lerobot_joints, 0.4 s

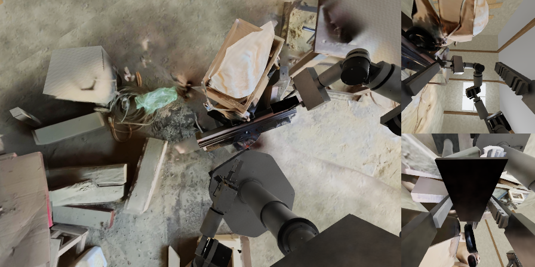R joints 152 -71 24 51 90 -74 -51, 457 -294 1115, -6 50 -86, -95 23 20, 45. L joints -83 -87 145 -118 -7 24 -82, 393 45 1306, 53 -85 -4, 5 -1 100, 78. Camera 524 109 2029, 3 -2 -100, -54 -84 0
{"right_j1.pos": 152.3, "right_j2.pos": -71.1, "right_j3.pos": 24.1, "right_j4.pos": 51.4, "right_j5.pos": 90.4, "right_j6.pos": -74.3, "right_j7.pos": -50.8, "right_grip.pos": 57, "left_j1.pos": -83.0, "left_j2.pos": -87.0, "left_j3.pos": 145.1, "left_j4.pos": -117.8, "left_j5.pos": -6.8, "left_j6.pos": 23.8, "left_j7.pos": -81.6, "left_grip.pos": 100}

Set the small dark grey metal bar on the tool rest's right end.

{"right_j1.pos": 151.5, "right_j2.pos": -72.3, "right_j3.pos": 23.9, "right_j4.pos": 48.6, "right_j5.pos": 90.8, "right_j6.pos": -73.4, "right_j7.pos": -53.6, "right_grip.pos": 0, "left_j1.pos": -83.0, "left_j2.pos": -87.0, "left_j3.pos": 145.1, "left_j4.pos": -117.8, "left_j5.pos": -6.8, "left_j6.pos": 23.8, "left_j7.pos": -81.6, "left_grip.pos": 100}
